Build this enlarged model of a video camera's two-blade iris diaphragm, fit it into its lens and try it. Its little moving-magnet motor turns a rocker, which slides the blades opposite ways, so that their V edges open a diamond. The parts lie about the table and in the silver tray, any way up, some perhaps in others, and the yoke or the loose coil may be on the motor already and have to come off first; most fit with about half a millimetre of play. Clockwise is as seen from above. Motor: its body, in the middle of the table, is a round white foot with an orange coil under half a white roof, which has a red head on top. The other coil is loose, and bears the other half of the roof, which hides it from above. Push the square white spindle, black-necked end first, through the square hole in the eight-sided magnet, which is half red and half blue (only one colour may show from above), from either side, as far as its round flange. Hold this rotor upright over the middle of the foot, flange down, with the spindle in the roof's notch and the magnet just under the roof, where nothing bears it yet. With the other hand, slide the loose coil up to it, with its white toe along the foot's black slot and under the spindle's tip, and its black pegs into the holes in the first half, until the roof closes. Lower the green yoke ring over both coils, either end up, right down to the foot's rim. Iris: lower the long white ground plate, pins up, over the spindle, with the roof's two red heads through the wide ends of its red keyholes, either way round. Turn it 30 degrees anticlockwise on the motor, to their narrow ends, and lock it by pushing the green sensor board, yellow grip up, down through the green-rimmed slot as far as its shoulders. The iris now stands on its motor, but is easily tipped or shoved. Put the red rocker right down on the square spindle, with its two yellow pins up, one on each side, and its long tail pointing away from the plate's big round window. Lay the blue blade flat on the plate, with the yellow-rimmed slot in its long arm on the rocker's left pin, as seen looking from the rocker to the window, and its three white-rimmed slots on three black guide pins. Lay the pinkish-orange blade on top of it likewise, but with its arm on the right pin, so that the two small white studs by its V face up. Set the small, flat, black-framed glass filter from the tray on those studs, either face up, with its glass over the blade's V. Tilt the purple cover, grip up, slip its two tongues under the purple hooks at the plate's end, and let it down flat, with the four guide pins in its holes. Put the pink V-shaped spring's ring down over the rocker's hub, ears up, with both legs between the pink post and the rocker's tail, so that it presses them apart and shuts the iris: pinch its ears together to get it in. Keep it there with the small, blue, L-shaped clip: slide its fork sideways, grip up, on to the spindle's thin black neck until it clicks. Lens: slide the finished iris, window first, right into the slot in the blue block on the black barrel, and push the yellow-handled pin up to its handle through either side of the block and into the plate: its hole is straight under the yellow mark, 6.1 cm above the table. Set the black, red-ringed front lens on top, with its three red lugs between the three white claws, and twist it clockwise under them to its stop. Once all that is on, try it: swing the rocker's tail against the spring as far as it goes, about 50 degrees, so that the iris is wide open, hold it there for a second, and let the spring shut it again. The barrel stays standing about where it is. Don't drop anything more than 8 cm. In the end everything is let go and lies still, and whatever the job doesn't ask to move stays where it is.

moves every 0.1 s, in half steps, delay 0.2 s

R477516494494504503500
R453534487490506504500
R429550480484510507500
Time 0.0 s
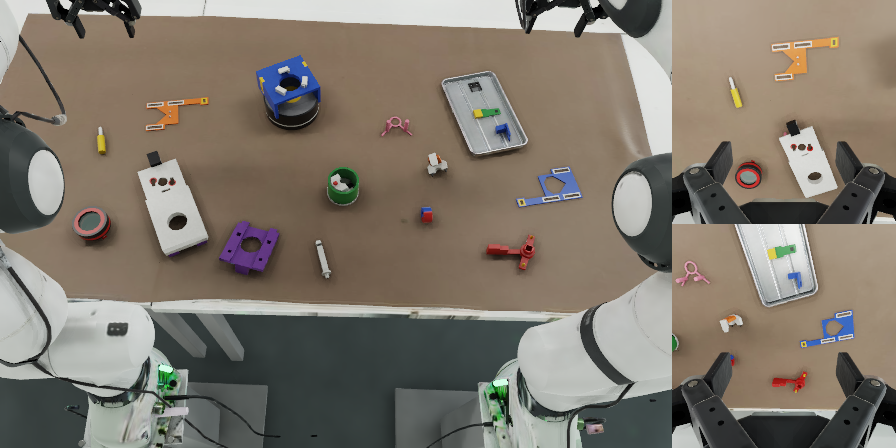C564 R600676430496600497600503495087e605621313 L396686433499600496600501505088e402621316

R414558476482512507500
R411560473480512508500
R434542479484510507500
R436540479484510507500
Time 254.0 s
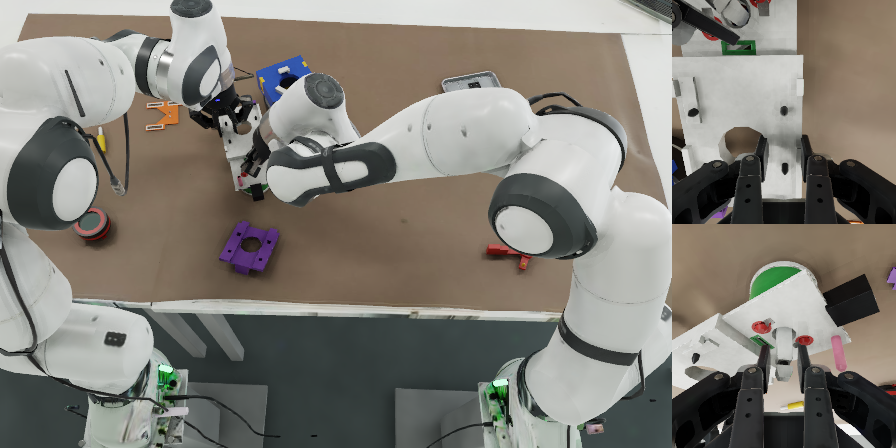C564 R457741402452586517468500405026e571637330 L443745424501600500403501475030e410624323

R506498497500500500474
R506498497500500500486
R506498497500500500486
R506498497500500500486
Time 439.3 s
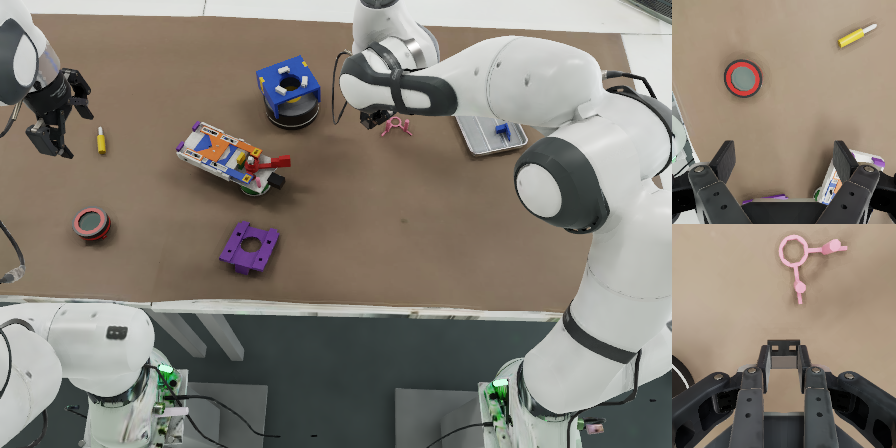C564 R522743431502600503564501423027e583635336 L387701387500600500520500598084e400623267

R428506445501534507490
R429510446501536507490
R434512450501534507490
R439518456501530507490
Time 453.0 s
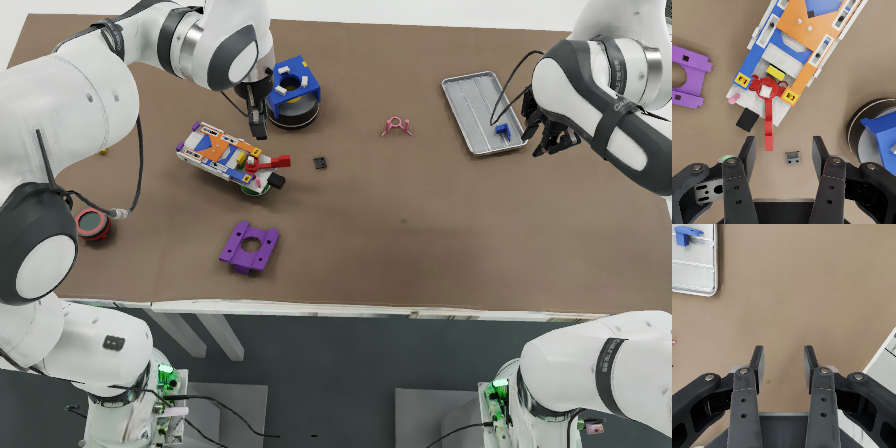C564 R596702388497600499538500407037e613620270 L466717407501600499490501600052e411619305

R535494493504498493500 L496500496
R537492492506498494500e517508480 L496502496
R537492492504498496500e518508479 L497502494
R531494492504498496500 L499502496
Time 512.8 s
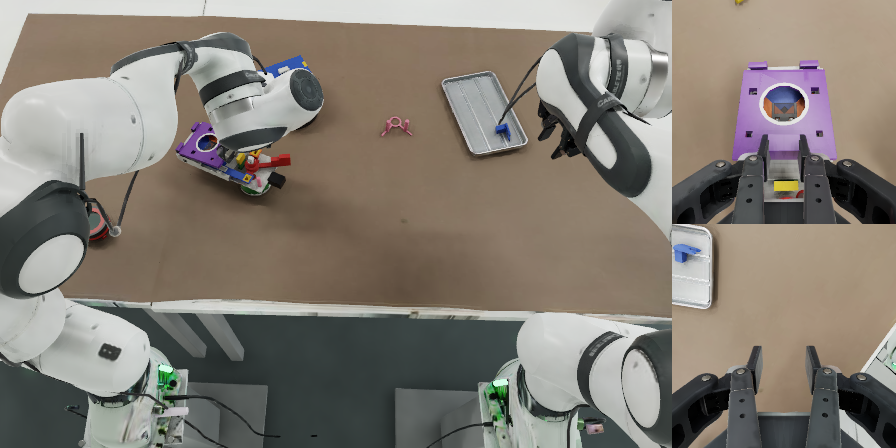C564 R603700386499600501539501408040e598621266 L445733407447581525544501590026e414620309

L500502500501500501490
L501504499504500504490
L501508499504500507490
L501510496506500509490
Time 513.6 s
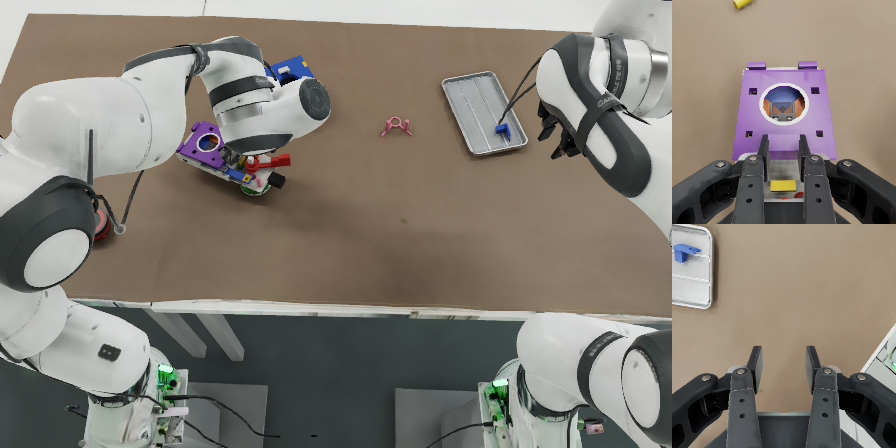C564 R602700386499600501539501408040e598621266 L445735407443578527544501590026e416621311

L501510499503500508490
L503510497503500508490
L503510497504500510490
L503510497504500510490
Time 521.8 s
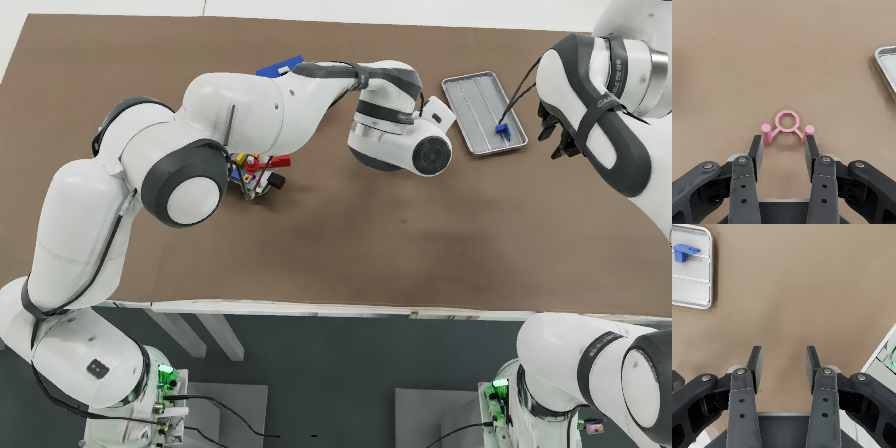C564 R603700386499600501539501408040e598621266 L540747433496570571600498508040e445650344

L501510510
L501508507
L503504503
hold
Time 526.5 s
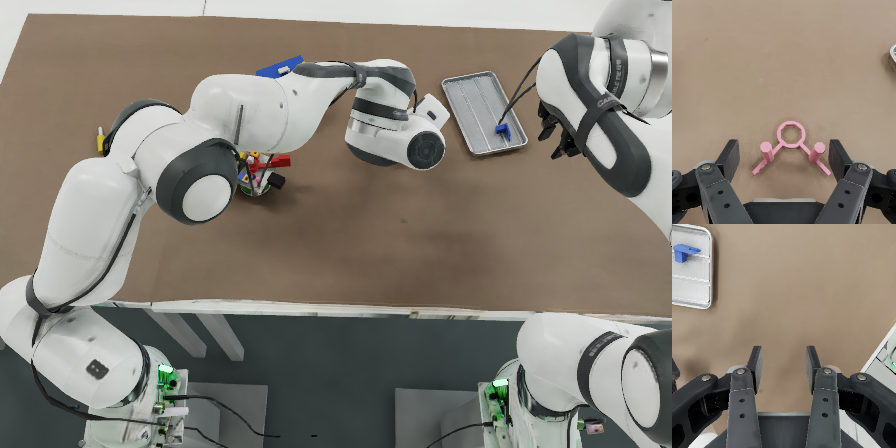C564 R603700386499600501539501408040e598621266 L539753440496570571600500506078e447655347

L504494496
L500492497
L497494497
L494496497
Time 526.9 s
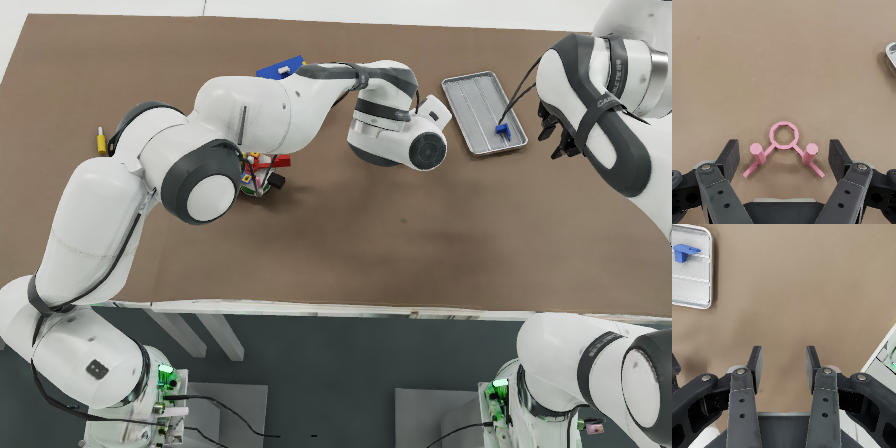C564 R603700386499600501539501408040e598621266 L541754441497570571600499505078e447657347

L493498499
L493498499
L493498499
L493498499
L494498497
L494498497
L497498497
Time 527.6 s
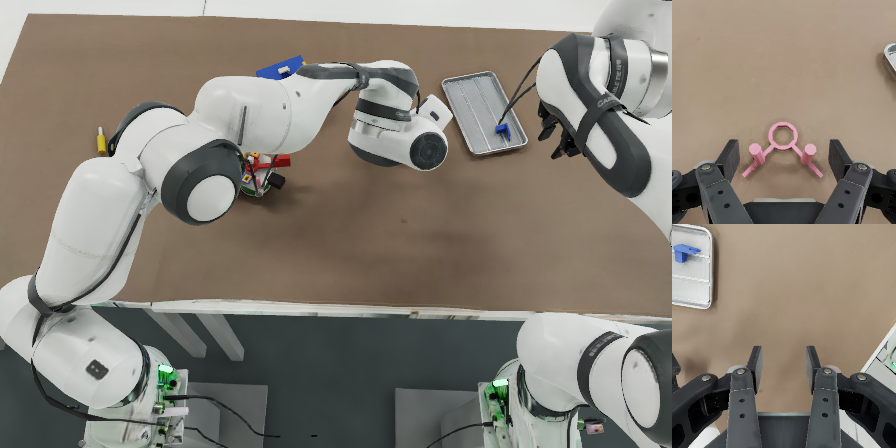C564 R603700386499600501539501408040e598621266 L541754441496570571600500505078e448657347

L497498497500500500460
L497498497500500500460
L497498497500500500460
L497498497500500500460
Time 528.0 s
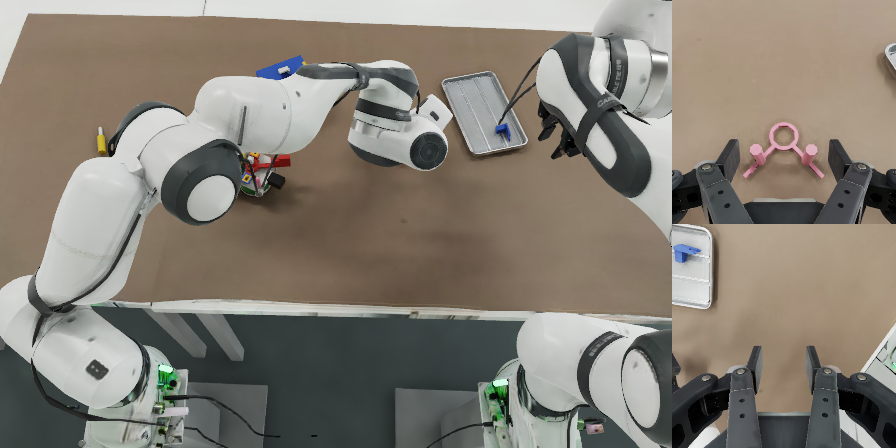C564 R603700386499600501539501408040e598621266 L541754441496570571600500505070e448657347

L497500497500500500460
L497502497499500501463
L499502499500500500477
L499502499500500500483
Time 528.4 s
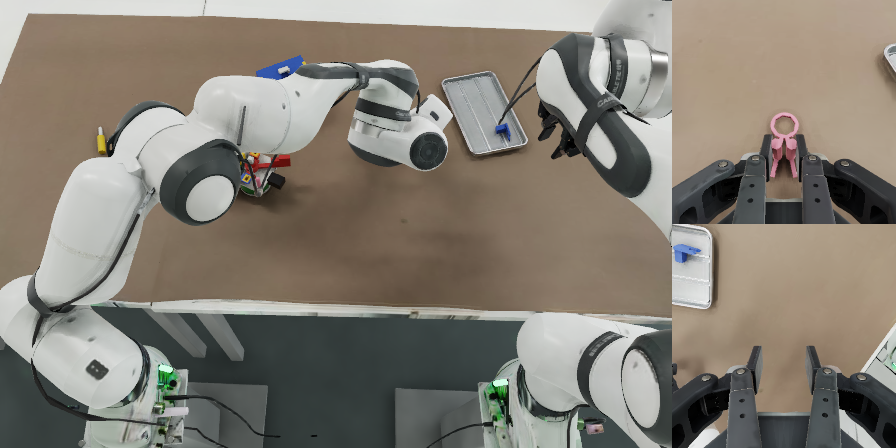C564 R603700386499600501539501408040e598621266 L541753440496570571600500505021e447656347

L499502499500500500483
L500502500500500500483
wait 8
L499486501
L499468501
L489442494499492501490
L477420489499484501490
L451408467497472503490
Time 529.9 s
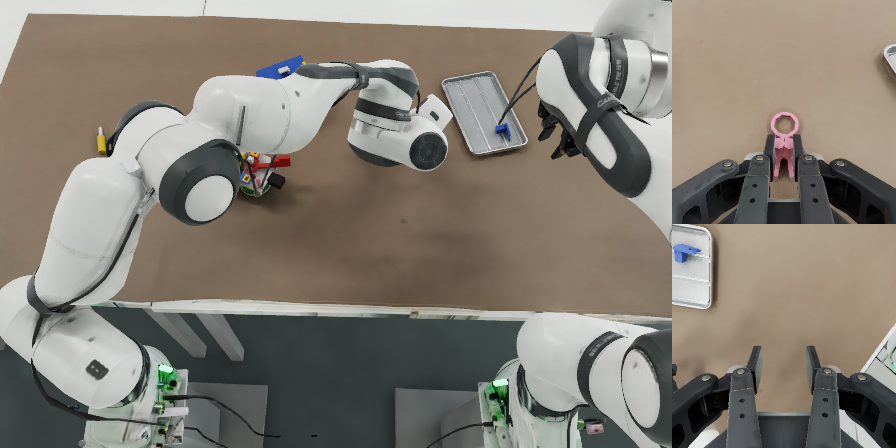C564 R603701386499600501539501408040e598621266 L540752441496570572600500505018e447655346

L428404447497462503490
L415420435497462503490
L413436432499462501490
L414452433497464500490
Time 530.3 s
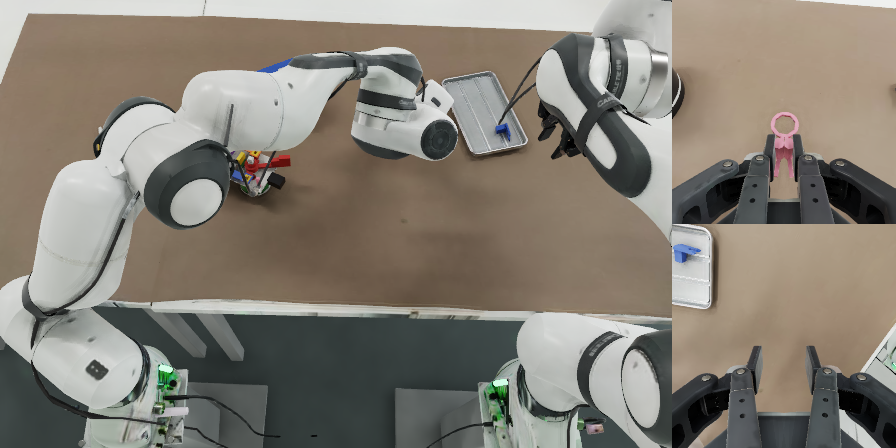C564 R603701386499600501539501408040e598621266 L534740438485568571598503519018e445649342

L414464436499464499490
L415470438499464499490
L417472436501466499490
L418474435501466499490
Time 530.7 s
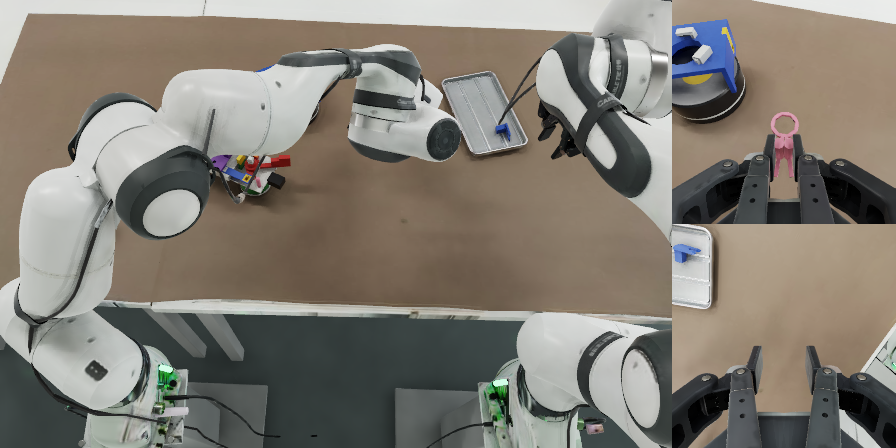C564 R603700386499600501539501408040e598621266 L521732431471567568593505535018e441641336

L420474433503466497490
L420474433503466497490
L420476433504466499490
L418476432504466499490
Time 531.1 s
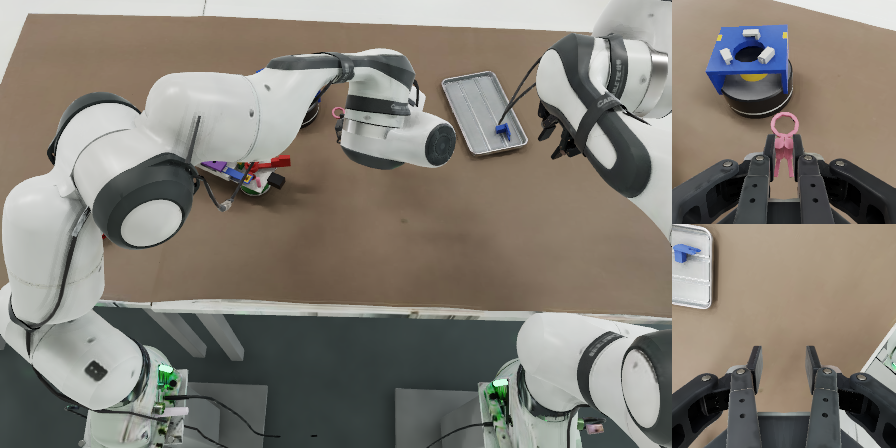C564 R603700386499600501539501408040e598621266 L508728423458564564586506550018e438636331

L421480432506466500490
L421482432506468500490
L421484432507468499490
L422486433507468499490
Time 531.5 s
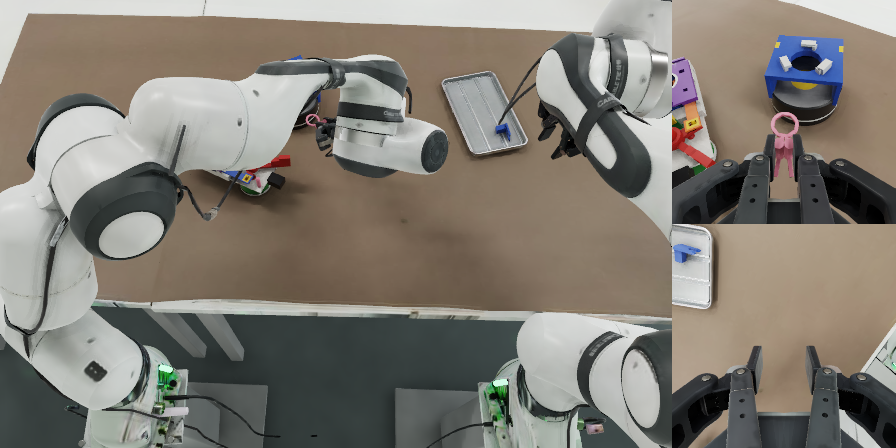C564 R603700386499600501539501408040e598621266 L495725416447560559577506564018e435632326

L420488433508468500490
L421490435508468500490
L427494438508470500490
L452496452506478497490
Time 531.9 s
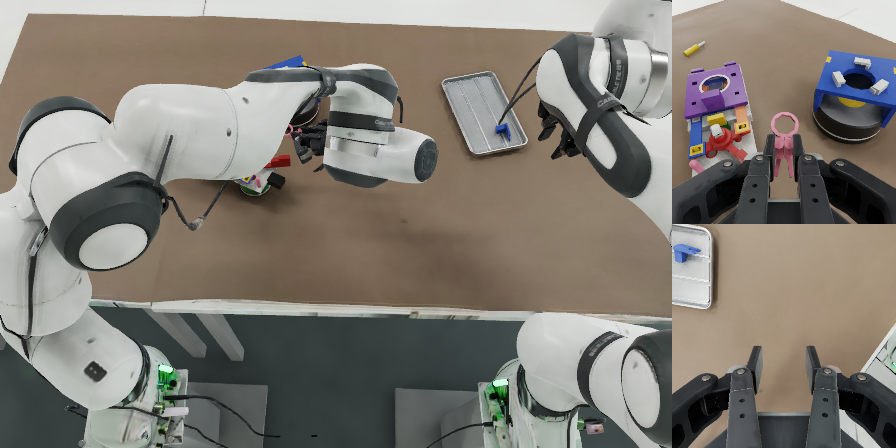C564 R603700386499600501539501408040e598621266 L482723408436555553566504575018e432629322

L462502459503482497490
L468506462503482497490
L469508463503482497490
L473510465503484497490
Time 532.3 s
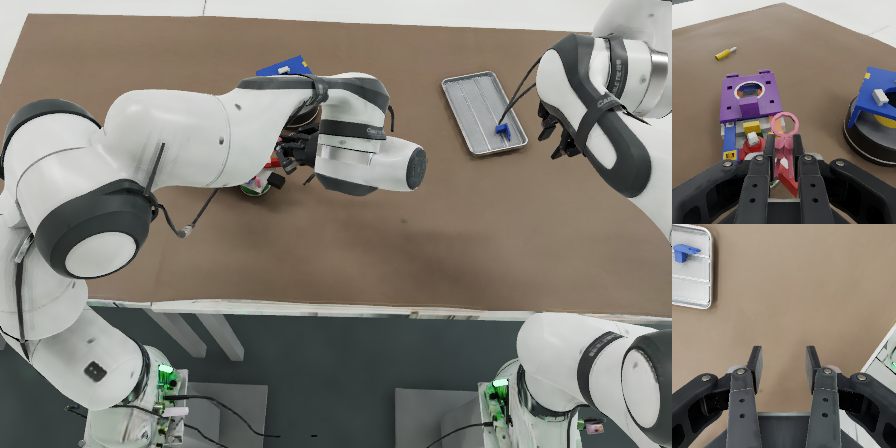C564 R603700386499600501539501408040e598621266 L473723402429551549558503581018e431627319

L485508470501488496490
L492510475500490494490
L496512476501490493490
L497514477501490493490
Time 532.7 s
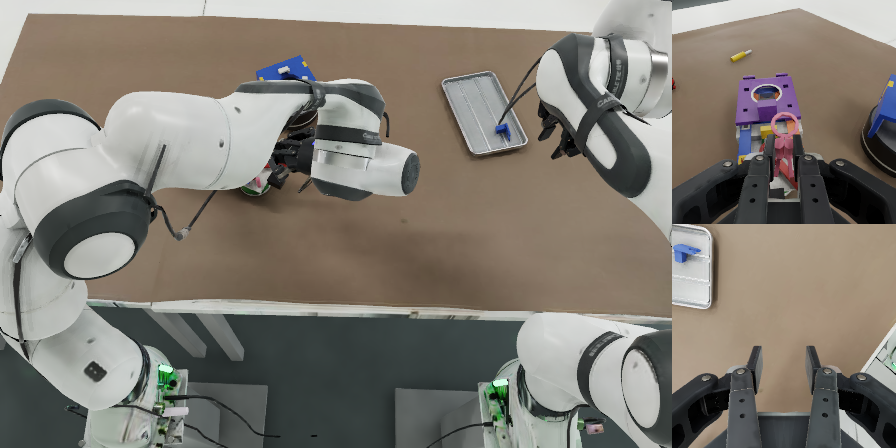C564 R603700386499600501539501408040e598621266 L468724400426549546553502584018e430627319

L499516479501488496490
L500518480501488496490
L503518480500490497490
L507518484499492496490
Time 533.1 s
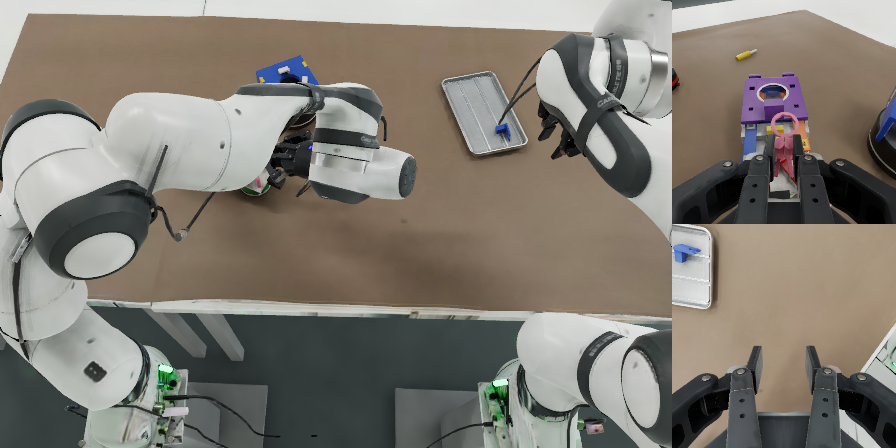C564 R603700386499600501539501408040e598621266 L466726398425548545551500586018e430627319

L511518486497492494490
L513514487497492494490
L513514487497494494490
L514512489497494494490
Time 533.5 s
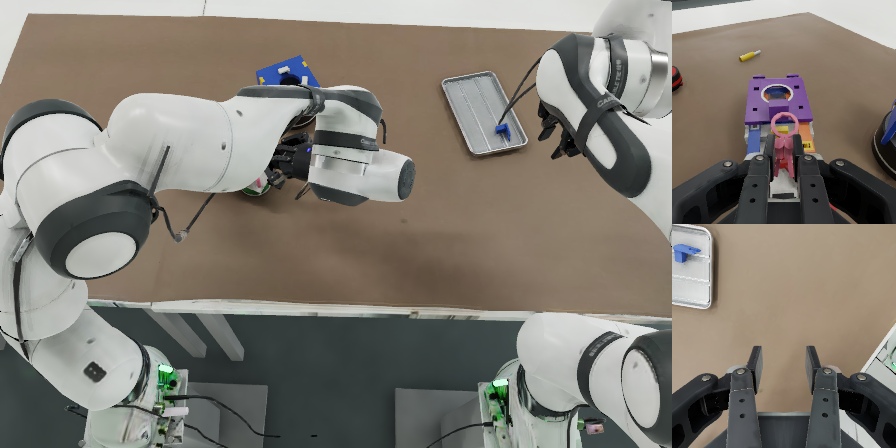C564 R603700386499600501539501408040e598621266 L465726398424547544550499587018e431627319

L514512489497494494490
L514510492497494494490
L513508496
L510506501
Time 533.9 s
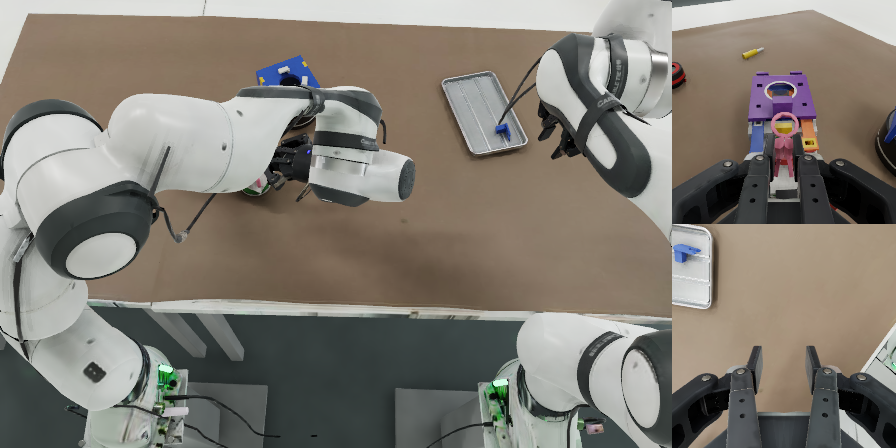C564 R603700386499600501539501408040e598621266 L465727396424548543549499587018e431627319

L507504504
L503502503
hold
hold
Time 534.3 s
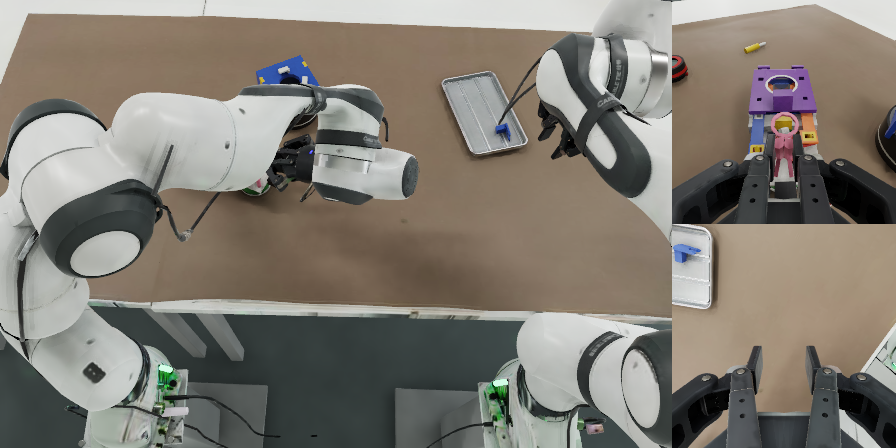C564 R603700386499600501539501408040e598621266 L467728396424550541547499588018e432628320

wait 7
L499502499
L499508499
L500514497501500501490
L500518497
L500520497
L500520500
L500518500
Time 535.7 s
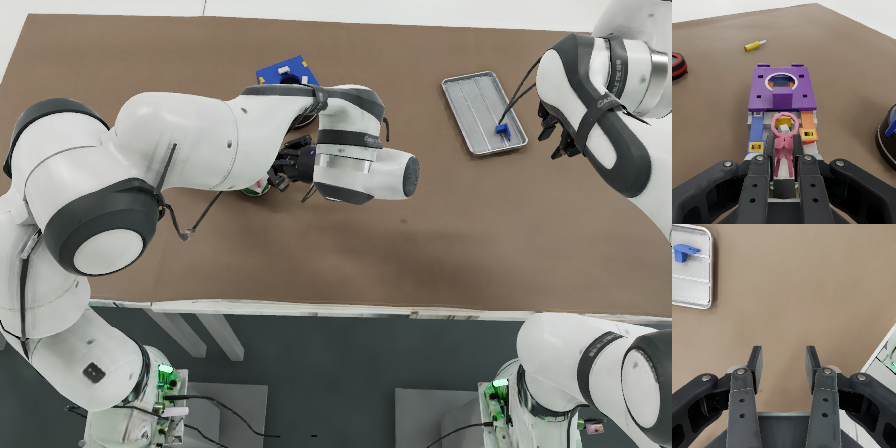C564 R603700386499600501539501408040e598621266 L467729396424550541547499588018e432628321

L501516501
L500516503
L501516504
L501516504
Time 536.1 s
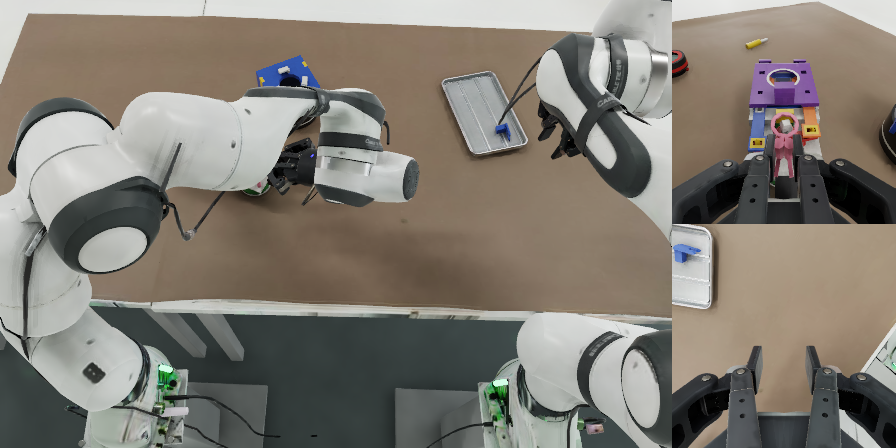C564 R603700386499600501539501408040e598621266 L467731396423550541546499589018e433629322

L501516504
L501516504
L501516507
L500514508
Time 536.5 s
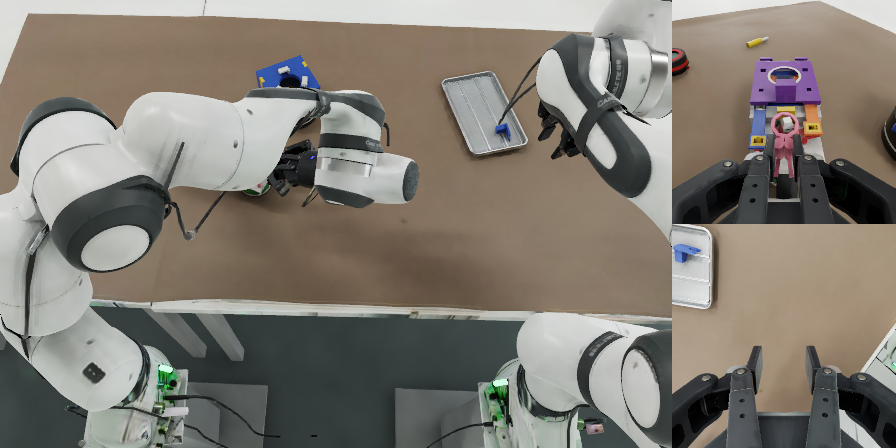C564 R603700386499600501539501408040e598621266 L467732395423550540546499589018e433629322

L499514507
L497514508
L497516508
L496514510
L496514510500504497490
L496512510499504493490
L496512510496504490490
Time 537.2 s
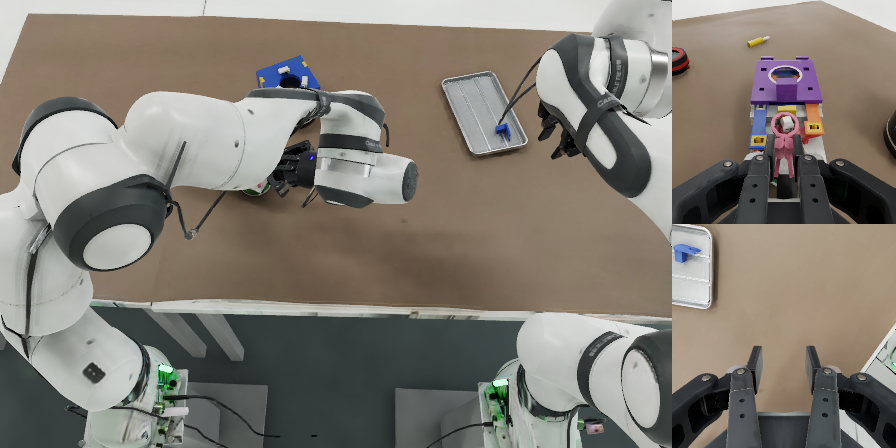C564 R603700386499600501539501408040e598621266 L466733395423549540546500589018e433630322

L494508508494504489490
L491506506492502486490
L490502504492504486490
L490500504490504484490
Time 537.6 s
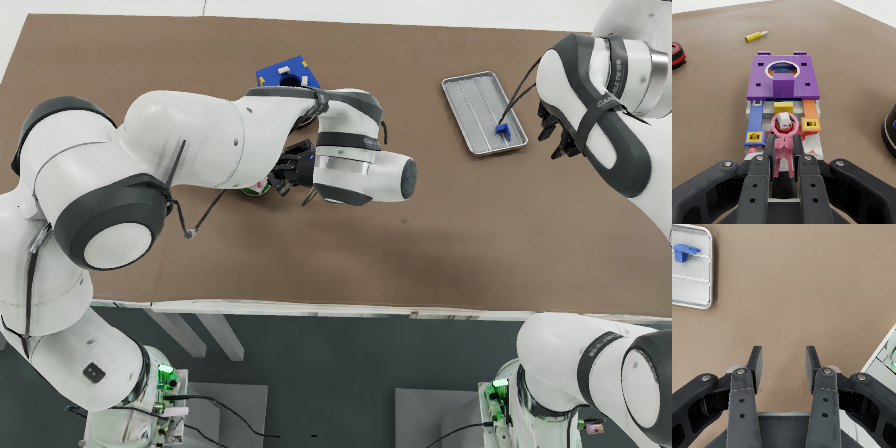C564 R603700386499600501539501408040e598621266 L467734396424552539545499589018e433629322

L489500503490506484490
L489502503489506483490
L489504503489508483490
L489506503487508484490
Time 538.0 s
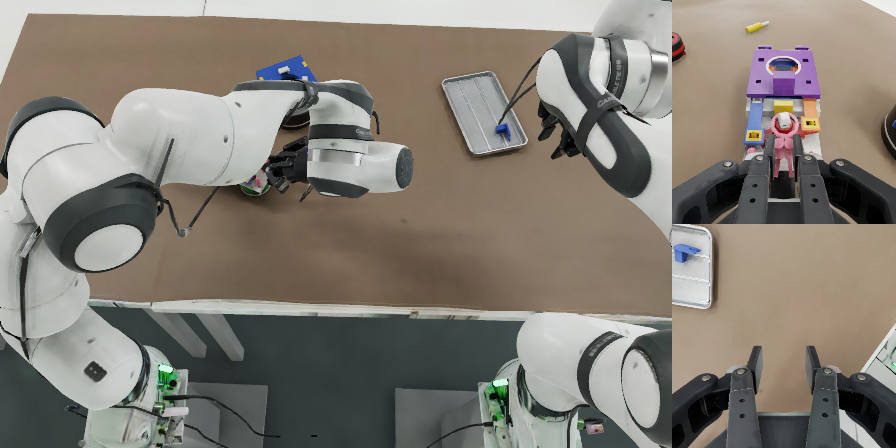C564 R603700386499600501539501408040e598621266 L467733397427557537544498590018e431628321

L492508503486508483490
L492510503487506482490
L492512503487506482490
L493516501487508482490
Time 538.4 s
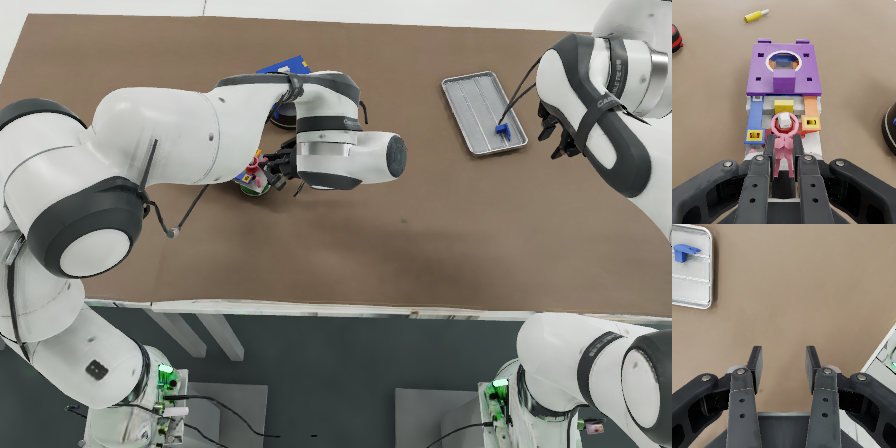C564 R603700386499600501539501408040e598621266 L466733397431563535544499590018e428626319

L493516501490508484490
L496518501492508489490
L497516500493508493490
L497512500494508494490
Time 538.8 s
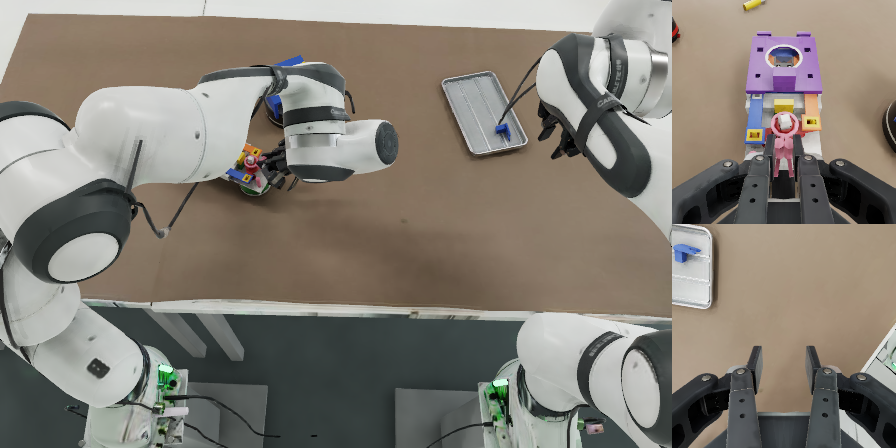C564 R603700386499600501539501408040e598621266 L466733397435568533544499590018e425625317

L497508500496508496490
L499504501497506497490
hold
hold
